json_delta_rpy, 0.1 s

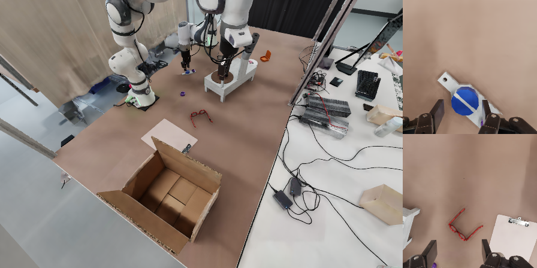R 613 -510 435, -9 7 -99, 10 -99 -8, 62. L 69 -56 51, -2 1 -100, -11 99 1, 52. Camera 853 -1111 864, -31 50 -81, 86 51 -2

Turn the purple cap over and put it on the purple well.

{"right": {"position": {"x": -6.9, "y": 22.4, "z": -1.6}, "rotation": {"roll": 1.7, "pitch": -0.3, "yaw": 2.9}}, "left": {"position": {"x": 7.6, "y": 12.2, "z": 7.0}, "rotation": {"roll": -0.1, "pitch": -0.1, "yaw": 4.5}}}
